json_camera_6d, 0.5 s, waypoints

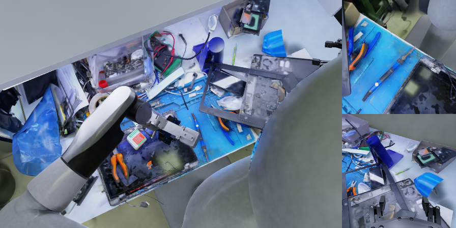R 441 -175 634, -63 -34 70, 65 -72 24, 69. L 13 67 772, 44 33 84, -43 89 -12, 36. Camera 819, 0 -28 -96
{"right": {"position": [0.441, -0.175, 0.634], "rotation": [-0.423, -0.610, -0.670, 0.653, -0.718, 0.240], "gripper": 0.069}, "left": {"position": [0.013, 0.067, 0.772], "rotation": [0.786, 0.310, -0.535, -0.434, 0.893, -0.120], "gripper": 0.036}}

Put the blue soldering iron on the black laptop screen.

{"right": {"position": [0.441, -0.175, 0.633], "rotation": [-0.423, -0.610, -0.670, 0.653, -0.718, 0.240], "gripper": 0.069}, "left": {"position": [0.080, 0.059, 0.783], "rotation": [0.400, 0.713, -0.576, -0.868, 0.497, 0.011], "gripper": 0.029}}
